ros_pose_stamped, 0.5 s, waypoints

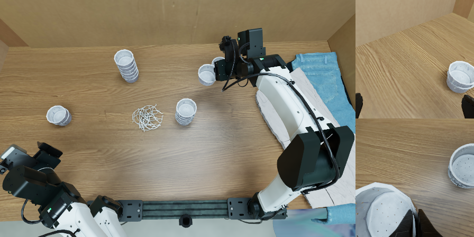R 478 -126 189, 49 37 -79, 31 -92 -23, 5. L 173 480 196, 56 74 -39, 80 -61 0, 91. Camera 75 32 801, 33 -2 -94, -2 -100 1
right_pose: {position: {x: 0.4782, y: -0.1257, z: 0.1892}, orientation: {x: -0.940, y: -0.118, z: -0.279, w: 0.160}}
right_gripper: {position: 0.0055}
left_pose: {position: {x: 0.1732, y: 0.4805, z: 0.1962}, orientation: {x: -0.746, y: -0.369, z: -0.496, w: 0.247}}
left_gripper: {position: 0.0905}

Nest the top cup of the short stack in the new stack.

right_pose: {position: {x: 0.3912, y: -0.0399, z: 0.2024}, orientation: {x: -0.876, y: -0.351, z: -0.246, w: 0.221}}
right_gripper: {position: 0.0000}
left_pose: {position: {x: 0.1732, y: 0.4805, z: 0.1963}, orientation: {x: -0.746, y: -0.369, z: -0.496, w: 0.248}}
left_gripper: {position: 0.0912}
